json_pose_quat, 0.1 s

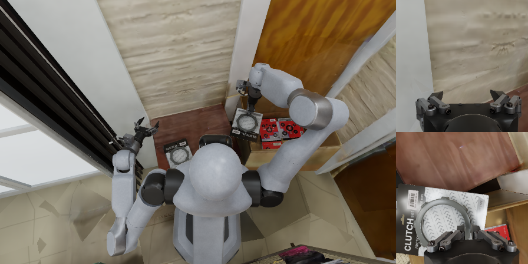R 426 -203 199, -1 -1 -100, 99 -16 0, 12. L 415 324 155, 92 -27 -29, -27 -96 3, 90. Camera -176 34 1165, 45 2 -89, 2 -100 -2
{"right": {"position": [0.426, -0.203, 0.199], "rotation": [0.003, 0.762, 0.648, -0.006], "gripper": 0.012}, "left": {"position": [0.415, 0.324, 0.155], "rotation": [0.093, 0.795, -0.102, 0.590], "gripper": 0.090}}

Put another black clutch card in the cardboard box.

{"right": {"position": [0.430, -0.240, 0.204], "rotation": [0.004, 0.744, 0.668, -0.006], "gripper": 0.000}}
